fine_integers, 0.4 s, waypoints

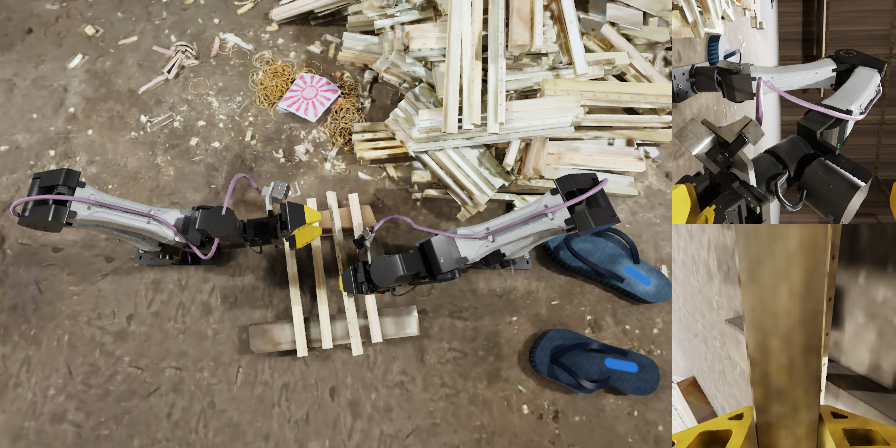R -95 -32 133, -10 73 -68, 12 -67 -73, 24. L 8 38 249, 15 -99 -1, 1 -1 100, 92. Camera -221 -3 1031, 28 0 -96, 1 -100 0
-9503,-3176,13269,-23102,-1981,587,2368,816,3815,24913,15775,1324,1121,9209

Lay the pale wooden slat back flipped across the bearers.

-8837,-5261,9053,-27634,-2063,78,1168,907,4002,24227,16045,1198,1118,9230
